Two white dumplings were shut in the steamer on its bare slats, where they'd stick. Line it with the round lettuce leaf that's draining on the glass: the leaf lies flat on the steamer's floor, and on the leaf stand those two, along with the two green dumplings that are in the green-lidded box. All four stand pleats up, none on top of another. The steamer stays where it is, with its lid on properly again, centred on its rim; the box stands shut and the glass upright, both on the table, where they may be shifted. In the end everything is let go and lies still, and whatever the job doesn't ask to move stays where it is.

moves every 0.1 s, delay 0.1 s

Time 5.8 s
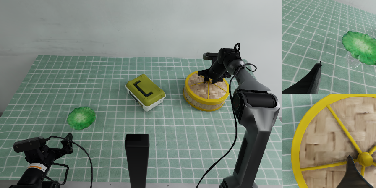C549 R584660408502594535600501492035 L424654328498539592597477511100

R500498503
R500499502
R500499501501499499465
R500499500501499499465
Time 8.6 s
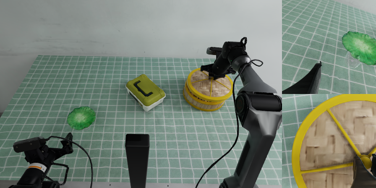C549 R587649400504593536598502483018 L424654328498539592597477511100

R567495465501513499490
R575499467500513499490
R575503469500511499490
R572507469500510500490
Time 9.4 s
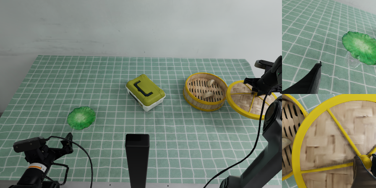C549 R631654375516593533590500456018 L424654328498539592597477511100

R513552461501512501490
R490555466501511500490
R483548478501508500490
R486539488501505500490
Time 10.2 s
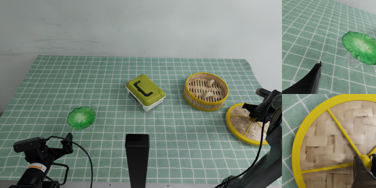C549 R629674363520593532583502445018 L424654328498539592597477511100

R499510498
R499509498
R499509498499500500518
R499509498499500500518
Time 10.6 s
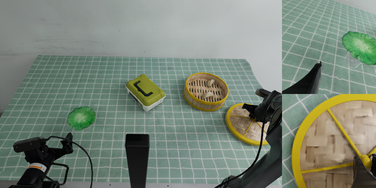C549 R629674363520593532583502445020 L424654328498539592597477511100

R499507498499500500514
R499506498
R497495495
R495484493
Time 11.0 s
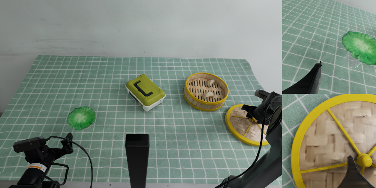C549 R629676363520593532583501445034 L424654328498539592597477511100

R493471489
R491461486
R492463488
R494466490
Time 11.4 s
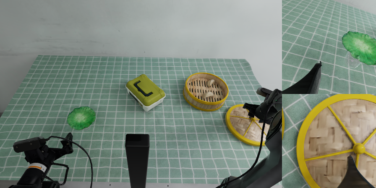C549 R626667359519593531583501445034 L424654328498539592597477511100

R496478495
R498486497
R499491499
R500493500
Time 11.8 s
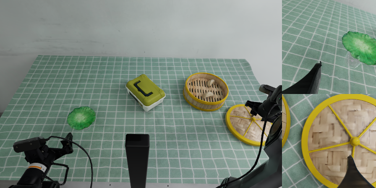C549 R625663358519593531583501445034 L424654328498539592597477511100

R500493500
R500493501
R500494501
R500496501
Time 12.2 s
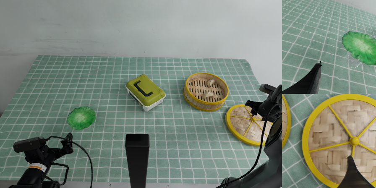C549 R625661358520593531583501445034 L424654328498539592597477511100

R500498500
hold
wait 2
R493499514499499501500
R484498527499498502500
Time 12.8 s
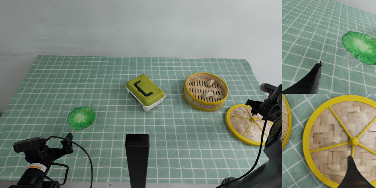C549 R625660359520593532584501445034 L424654328498539592597477511100

R473499547498498504500
R465503558497499505500
R460504565498500505505
R459504566498502504505
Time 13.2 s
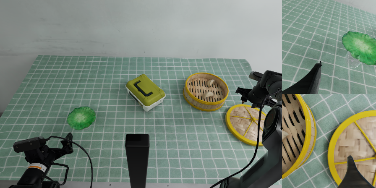C549 R615658378515593532585504447036 L424654328498539592597477511100

R459503567500504503505
R460503567501505503500
R461503566503507503500
R462504565504508503500
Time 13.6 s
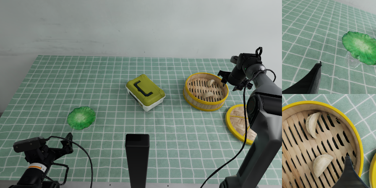C549 R602658403514593535583508444041 L424654328498539592597477511100

R468505553504508502500
R475505542504507502500
R486506523502505501500
R495506510
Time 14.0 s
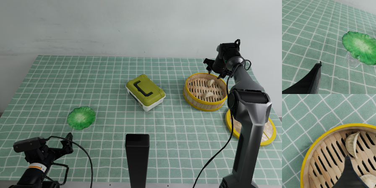C549 R591657419514591539579514440041 L424654328498539592597477511100

R502507501
R503506500
R502507500
R502506499
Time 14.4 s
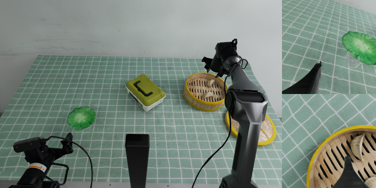C549 R591658420515591539578514439041 L424654328498539592597477511100

R502506499
R502504499
R502503499
R501503499
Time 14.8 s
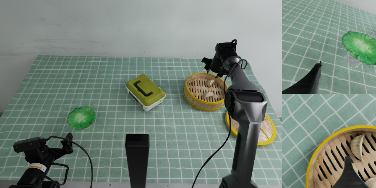C549 R591659420515591539578513439041 L424654328498539592597477511100

R501502499
hold
hold
hold
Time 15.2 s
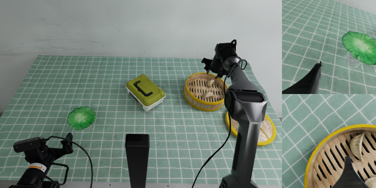C549 R592659419515591538578513438041 L424654328498539592597477511100

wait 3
R502509503
R504518505
R505529508
R506535509
R505534508
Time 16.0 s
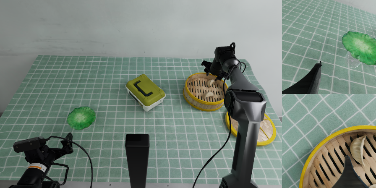C549 R593667421515591538578513438041 L424654328498539592597477511100

R504530508
R503521507
R502515506
R501508504
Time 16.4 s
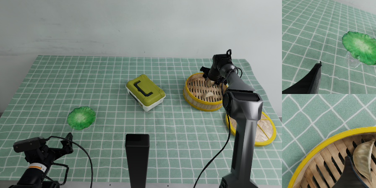C549 R595676423515591538578513438041 L424654328498539592597477511100

R500503502
hold
hold
R500499501500500500460
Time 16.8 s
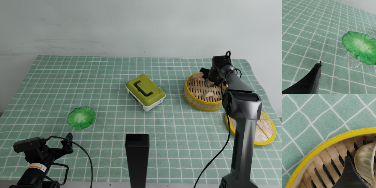C549 R595677423515591538578513438041 L424654328498539592597477511100

R500498501500500500460
R500498501500500500475
R500498501500500500478
R500499501500500500478
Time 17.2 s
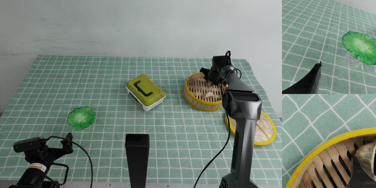C549 R595677423515591538578513438024 L424654328498539592597477511100

R500499500500500500478
R499488497
R498478495
R497462493501500500490
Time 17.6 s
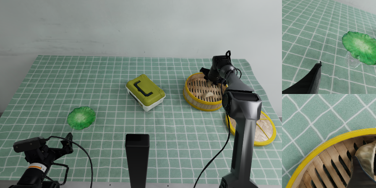C549 R595676422515592536577512438024 L424654328498539592597477511100

R495447492504500500490
R494448493505499500490
R493455494505499500490
R494474496
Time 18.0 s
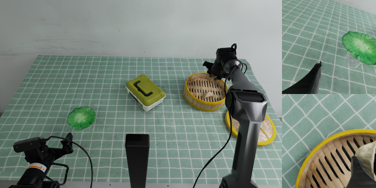C549 R595661420516590540577514437024 L424654328498539592597477511100

R494486498
R495493500
R495494500
R495494500
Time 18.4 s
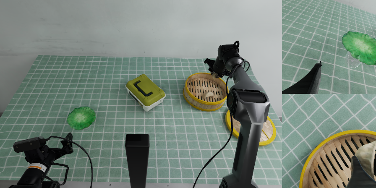C549 R595659419516590540577514437024 L424654328498539592597477511100

R495494501
R495495500
R496496500
R497498500
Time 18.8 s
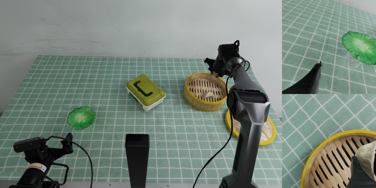C549 R594658420516590541577514438024 L424654328498539592597477511100

hold
hold
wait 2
R495497484498496500490
R491492469497492500490
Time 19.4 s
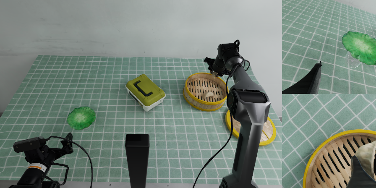C549 R594658418516590540578514439023 L424654328498539592597477511100

R484489450496488500490
R480486438498485500490
R477494430499484500490
R476501428499483500490
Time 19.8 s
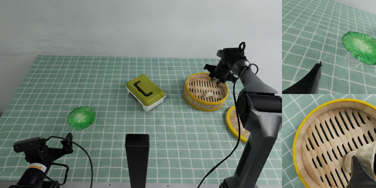C549 R587654397509592537586511450023 L424654328498539592597477511100

R477514429500483501490
R479523430501484501490
R483536435503485500490
R485544440504485500490
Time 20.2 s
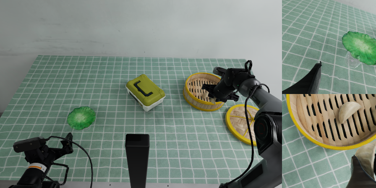C549 R579660372501593537594512467023 L424654328498539592597477511100

R490548456504488500490
R493549470504491500490
R497541490504495500490
R499534503503498500490
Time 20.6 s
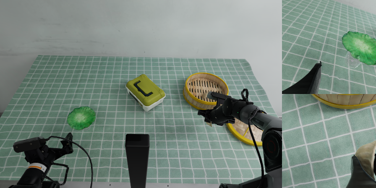C549 R575675358496592540597513480023 L424654328498539592597477511100

R500527508
R501522507
R501515503
R501509501
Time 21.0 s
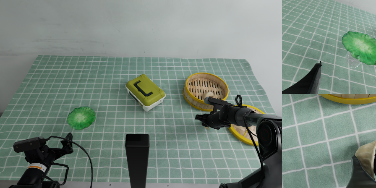C549 R575682361496591542597514481023 L424654328498539592597477511100

R501506499
R501506499
R501506499499501500515
R501505499499501500515
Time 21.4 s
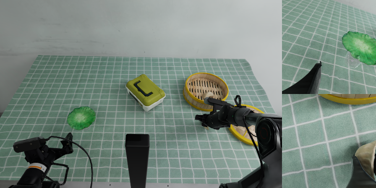C549 R575682361496591542597513481025 L424654328498539592597477511100

R501504499499501500513
R501503499
R501492497
R501481495
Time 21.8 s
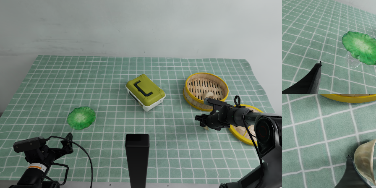C549 R575682360496591541597514480038 L424654328498539592597477511100

R501465492
R501453491
R502454492
R503460493
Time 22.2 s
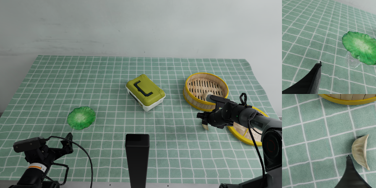C549 R575671358495591541597514480038 L424654328498539592597477511100

R503475495
R503486497
R504492500
R504494501
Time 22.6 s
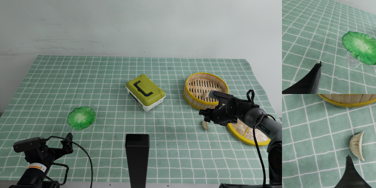C549 R574667356495591540597514480038 L424654328498539592597477511100

R504494501
R503493501
R503494501
R502496501
hold
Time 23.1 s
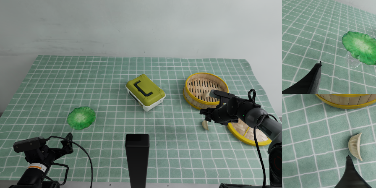C549 R575665357496591541597514480038 L424654328498539592597477511100

hold
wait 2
R502498512498506502500
R504495524495512504500
R508493542492522506505
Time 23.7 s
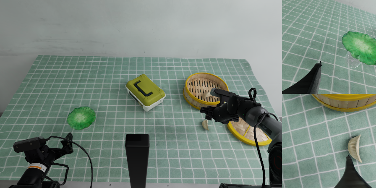C549 R576663362497592540595516472039 L424654328498539592597477511100

R510493552489529507505
R512493558490535506500
R511493559490537505500
R510494557493538504500
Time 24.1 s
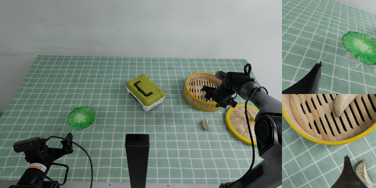C549 R581659381503594533579518441042 L424654328498539592597477511100

R508495555495537503500
R506497543497531502500
R504499534498525501500
R501502517498514501500
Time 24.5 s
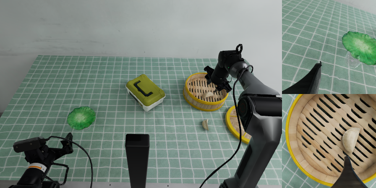C549 R586656398512595528550519415042 L424654328498539592597477511100

R498505507498506500500
R496506500
R496507499
R496506499
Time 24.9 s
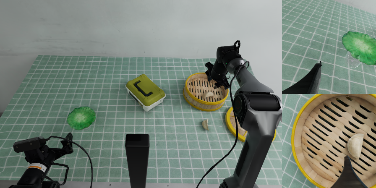C549 R586656399514595527545518413042 L424654328498539592597477511100

R496506499
R496505499
R498504500
R499502500
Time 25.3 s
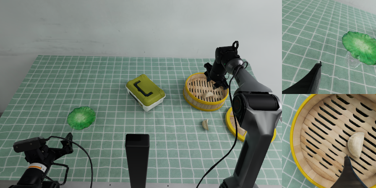C549 R585657399513596526546517413042 L424654328498539592597477511100

hold
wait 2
R501510502500501501500
R502520504501503501500
R503531506501504501500
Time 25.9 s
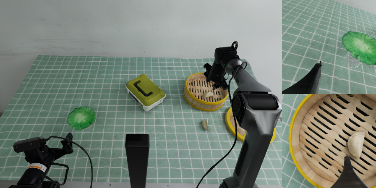C549 R585659400513596525545517412042 L424654328498539592597477511100

R503538508501505501500
R504538508501504501500
R504535508501504501500
R504526506502502501500
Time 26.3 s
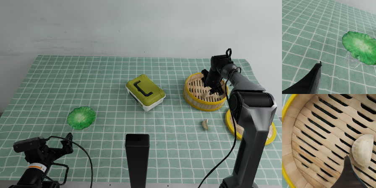C549 R585671402514596525541517410042 L424654328498539592597477511100

R504519504
R505511502
R505505502
R505503501
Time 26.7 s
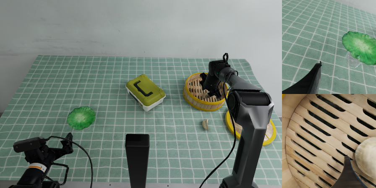C549 R585676402513596526541518411042 L424654328498539592597477511100

R504502500
R504502500500501500460
R504502500500501500460
R504502500500501500473
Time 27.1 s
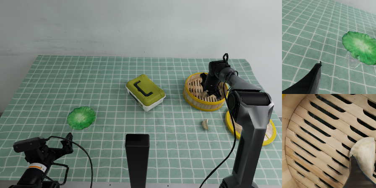C549 R586676402513596526540518410022 L424654328498539592597477511100

R503501501500501500480
R501501500500501500480
R501501500500500500480
R500490499
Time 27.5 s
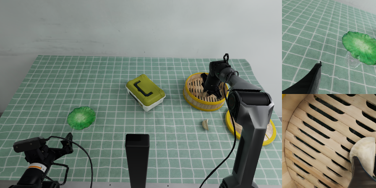C549 R586676402513596526540518410022 L424654328498539592597477511100

R499479497
R498463495501500500490
R496447494503500500490
R495446495504499500490
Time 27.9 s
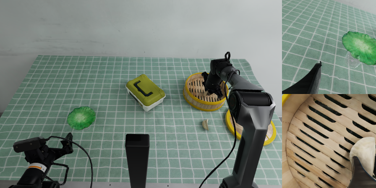C549 R587669401514596525539518409022 L424654328498539592597477511100

R494453496504499500490
R493470497503498501490
R493483498
R493490498
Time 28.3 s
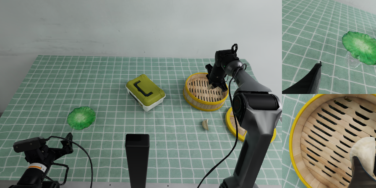C549 R587660401515595528538521410022 L424654328498539592597477511100

R493492499
R493492499
R493492499
R494493499
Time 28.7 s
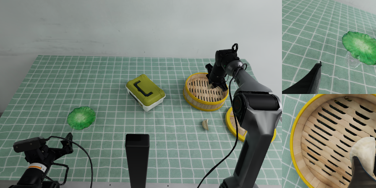C549 R587659400514595528539521410022 L424654328498539592597477511100

R496494500
R498496500
R498498501
hold
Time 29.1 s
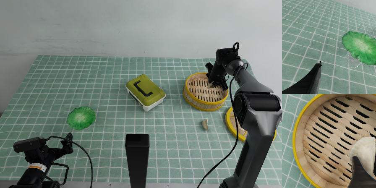C549 R586657400513595529539522411022 L424654328498539592597477511100

hold
hold
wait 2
R490498493499493499490
R480495486499486499490
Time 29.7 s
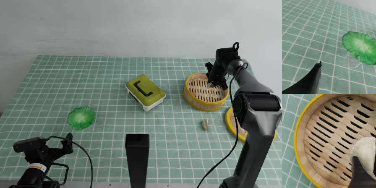C549 R585657400513595529540522411022 L424654328498539592597477511100

R468495476499476499490
R460497471499470500490
R458503468500466500490
R458509467500465500490
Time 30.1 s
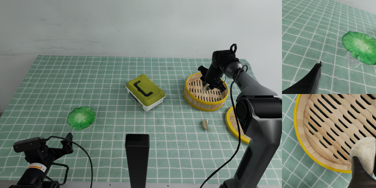C549 R572656390503595530569520430022 L424654328498539592597477511100

R461517467500465500490
R463524467500465500490
R466532466500464499490
R468538466500464499490
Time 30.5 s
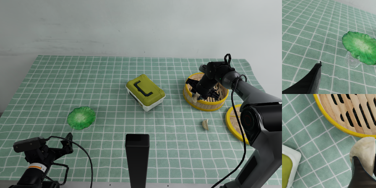C549 R560662379492596527589519459021 L424654328498539592597477511100

R475542473501471500490
R481544481501477500490
R488540493502487501490
R494537500501494500490
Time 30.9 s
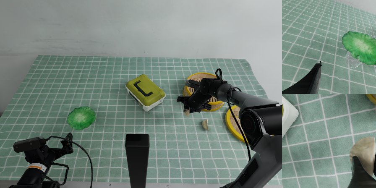C549 R553675372484596524597519486021 L424654328498539592597477511100

R497530502
R499523502
R499515500
R500511499
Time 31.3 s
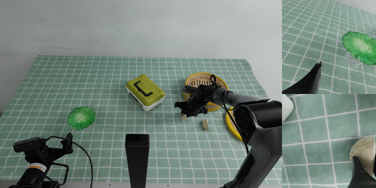C549 R552681373484596525597519488021 L424654328498539592597477511100

R500508498
R501507498
R501507498499501500515
R501507498499501500515
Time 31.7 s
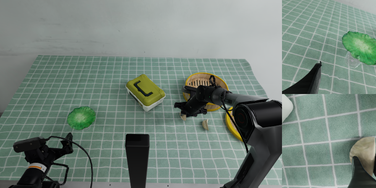C549 R552682373484595525597519488023 L424654328498539592597477511100

R501506498499501500512
R502505498
R502492498
R503479498
